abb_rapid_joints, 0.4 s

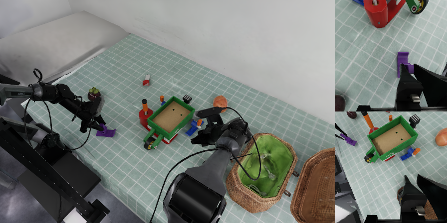R joints 4 93 -65 34 56 -70, 340 -176 148, 20 47 -86, 85 -52 -9, 28. L joints 7 67 -18 -46 41 101, 182 218 57, 26 -43 -87, -86 -51 -1, 25. Camera -67 -331 826, 49 38 -79, 61 -79 -1
T_ROB_R: MoveAbsJ [3.7,92.6,-65.2,34.1,56.3,-70.3], vmax, fine, tool0;
T_ROB_R: g_MoveTo 27.5;
T_ROB_L: MoveAbsJ [6.9,67.4,-18.1,-46.1,40.6,101.4], vmax, fine, tool0;
T_ROB_L: g_MoveTo 24.8;

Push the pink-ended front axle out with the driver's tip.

T_ROB_R: MoveAbsJ [7.3,88.4,-57.7,41.0,54.1,-23.6], vmax, fine, tool0;
T_ROB_R: g_MoveTo 21.6;
T_ROB_L: MoveAbsJ [9.3,64.7,-19.4,-42.9,45.0,99.5], vmax, fine, tool0;
T_ROB_L: g_MoveTo 24.9;
